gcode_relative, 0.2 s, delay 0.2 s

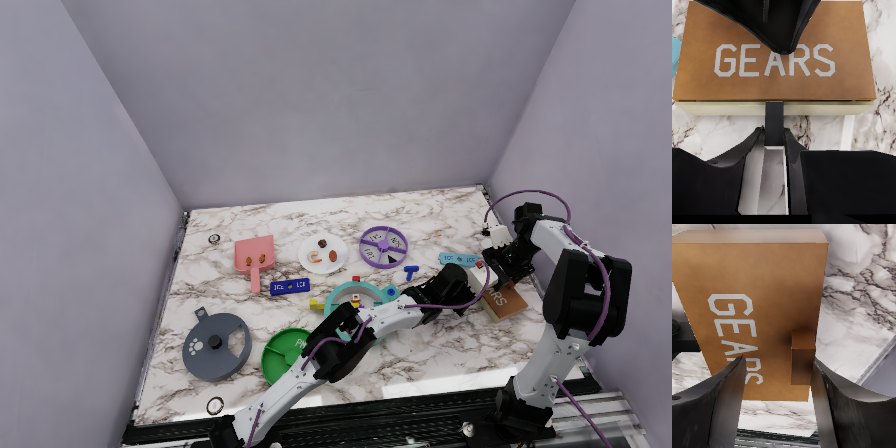R 334 -429 62, 17 5 -98, 27 -96 -1, 51. L 306 -337 37, 25 -89 -38, -96 -27 0, 14. Camera -100 73 882, 65 -4 -76, -9 -100 -2

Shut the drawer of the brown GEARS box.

T1 G91 G1 X-0.1 Y-1.3 Z-1.6 A-0.2 B0.3 C0.0 S60.0
T2 G91 G1 X0.0 Y1.0 Z-1.2 A0.0 B0.5 C0.0 S29.6
